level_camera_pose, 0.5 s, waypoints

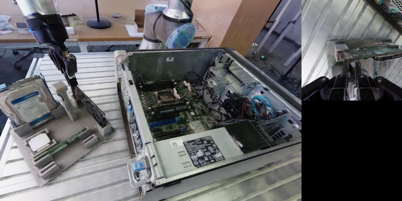R -203 303 345, 21 96 -20, 72 -29 -63, 12. Camera 418, 9 72 69, 99 -12 0
R449576336521596480572471437012

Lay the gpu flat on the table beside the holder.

R449566337522596481575471441000
